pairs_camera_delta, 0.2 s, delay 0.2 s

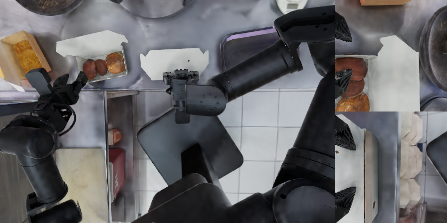R 50 -151 791, 4 -38 92, -100 3 6, 68. L -361 -145 780, -7 -66 75, 98 -18 -7, 51. Camera 875, -5 12 -99

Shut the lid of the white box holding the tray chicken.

R: position x=+1 y=-1 z=+5 rotation rx=+0.0 ry=-0.1 rz=+0.1 grip=+1 | L: position x=+0 y=+0 z=+0 grip=+1
